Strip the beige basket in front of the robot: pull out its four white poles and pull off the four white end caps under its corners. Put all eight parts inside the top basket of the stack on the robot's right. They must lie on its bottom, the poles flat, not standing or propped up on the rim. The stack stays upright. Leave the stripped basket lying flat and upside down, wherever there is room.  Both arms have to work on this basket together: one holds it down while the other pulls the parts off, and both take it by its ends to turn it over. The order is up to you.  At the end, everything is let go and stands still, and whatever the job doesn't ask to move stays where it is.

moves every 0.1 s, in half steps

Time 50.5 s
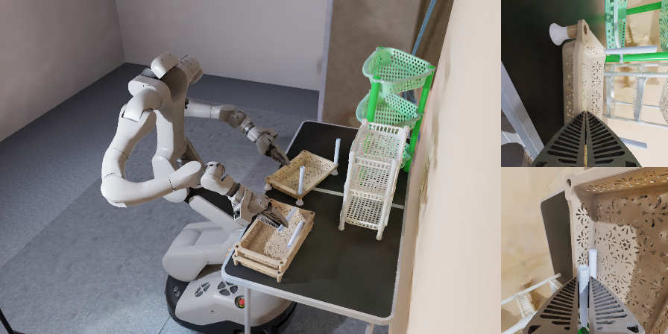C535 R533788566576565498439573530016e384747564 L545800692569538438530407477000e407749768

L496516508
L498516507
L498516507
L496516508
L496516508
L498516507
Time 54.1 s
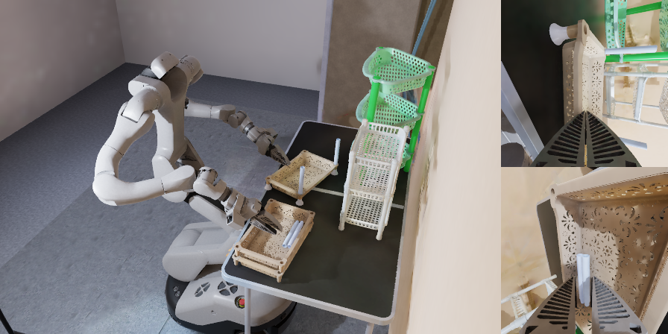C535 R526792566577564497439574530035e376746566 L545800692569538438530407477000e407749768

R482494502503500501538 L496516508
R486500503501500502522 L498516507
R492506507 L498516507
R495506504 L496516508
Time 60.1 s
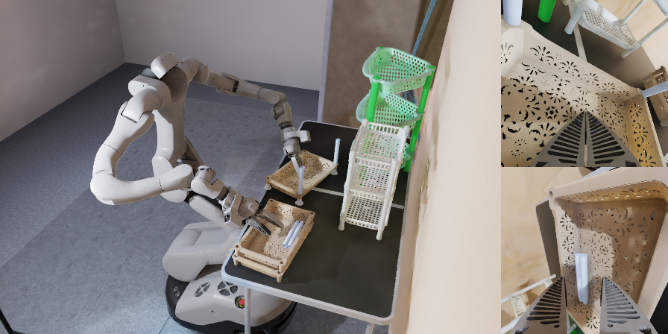C535 R524792567576565497439573530064e374745566 L559811677527568431455446429000e472726779

L498510507
L496510508
L497514510
L496516512
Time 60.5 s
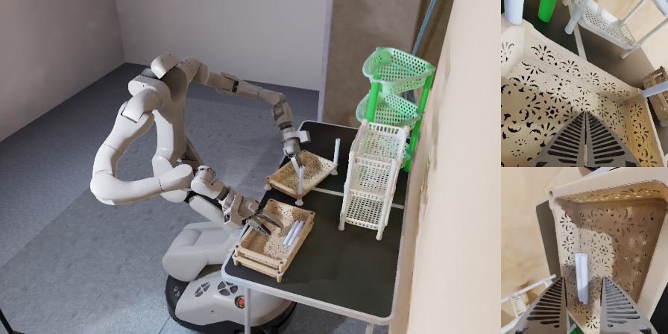C535 R524792567576565497439573530064e374745566 L559811677527567431455445430000e472726779

L495518515
L494520517
L495518517
L495518515
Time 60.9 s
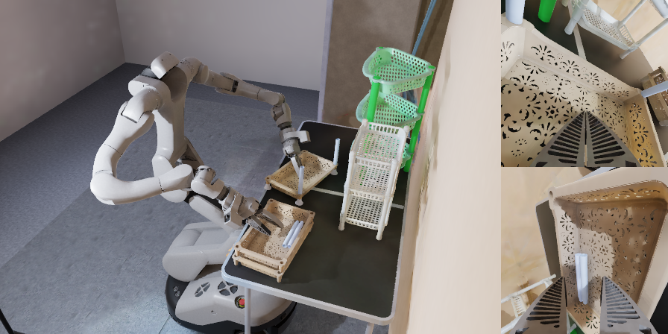C535 R524792567576565497439573530064e374745566 L559811677527566430455444430000e472726780

L495518515
L497518514
L497518514
L497518514
L495518515
L495518515
L497518514
L497518514
L497518514
L497518514
L497518514
R501498502e500500500 L495518515
R507494508495496498500e503502501 L495518515
R517488517490490495500e505506502 L497518514
R527480533486484492500e510508503 L496518512
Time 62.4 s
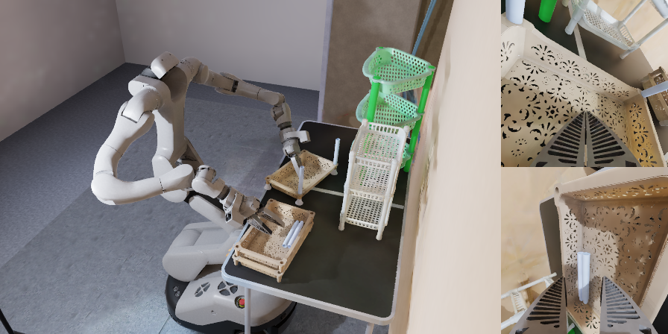C535 R526791568577563497439576524064e375746567 L559811677527566430455444430000e472726780

R534474545481480490500e514510503 L496518512
R537470555477476489500e517512505 L497518514
R540464564474472486500e520512503 L497518514
R542460574469468486500e523514504 L497518514
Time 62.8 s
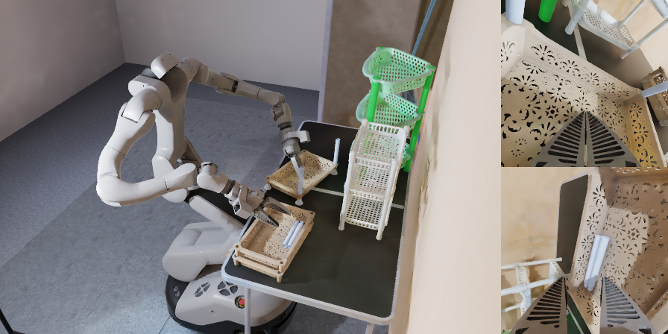C535 R533786578582557499443582500064e378748567 L559811677527566430455444430000e472726780

R542462585465466485500e525514506 L497518514
R540462592462464484500e529514504 L496518512
R535462596460462485500e531514504 L496518512
R530464600456462484500e534514505 L497518514
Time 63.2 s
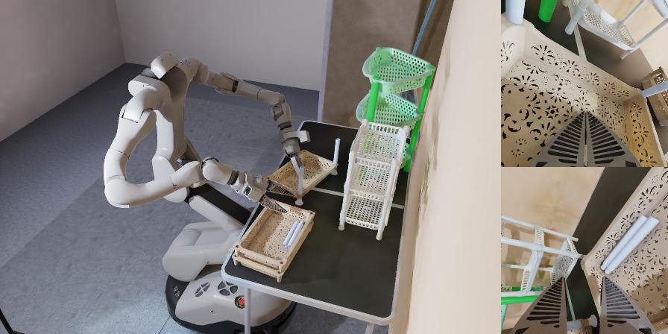C535 R540780595587549505456582463064e383751568 L559811677527566430455444430000e472726780

R526470601454462485500e534512505 L495518515
R521474599454462485500e535510502 L495518515
R517476594451464484500e535510502 L496518512
R511482590450466484500e535508502 L496518512
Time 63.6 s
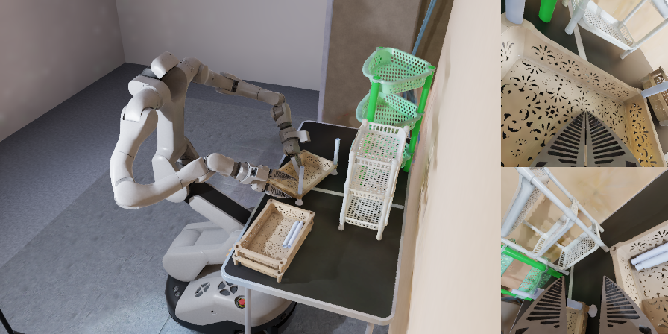C535 R544777612589544511475569432064e389753569 L559811677527566430455444430000e472726780

R510484581450468484500e537506502 L497518514
R509486571450472484500e537506502 L497518514
R508488563452474486500e535504502 L496518512
R507488555453478487500e534502500 L496518512
